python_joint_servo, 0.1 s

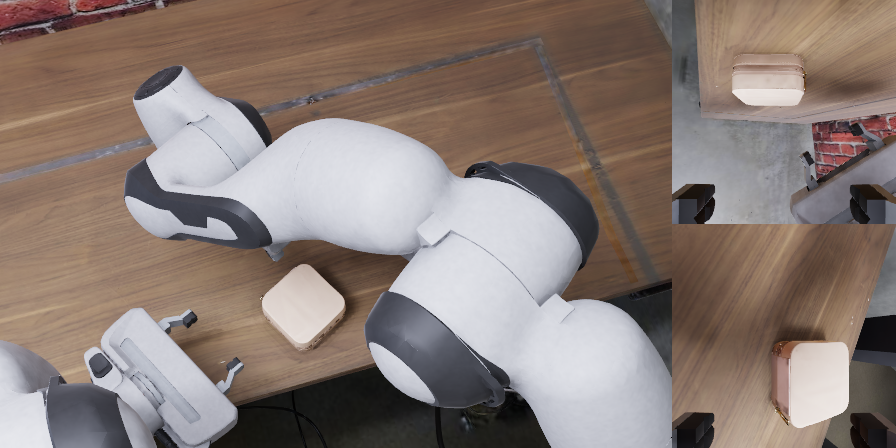R joints 31 38 -1 -95 2 103 137, 489 44 120, -44 -23 -87, -77 -41 49, 77. L joints -12 10 23 -164 -107 98 38, 352 139 145, 47 -87 -17, 88 48 0, 78. Camera 56 56 1127, 38 -11 -92, -29 -96 0
right.servo_j([0.543, 0.656, -0.015, -1.653, 0.034, 1.791, 2.385])
right.gripper.move(0.077)
left.servo_j([-0.218, 0.181, 0.396, -2.868, -1.873, 1.712, 0.660])
left.gripper.move(0.078)

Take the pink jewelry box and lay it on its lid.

right.servo_j([0.546, 0.636, -0.018, -1.691, 0.031, 1.836, 2.387])
right.gripper.move(0.078)
